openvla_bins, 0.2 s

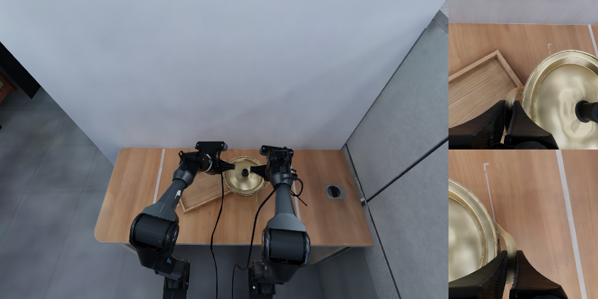R 179 109 898, 7 35 93, 98 17 -14, 10. L -15 73 931, 36 18 92, 93 0 -37, 10. Camera 955, -1 -56 -83

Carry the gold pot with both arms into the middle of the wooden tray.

114 125 130 129 125 122 0 113 130 127 128 124 122 0
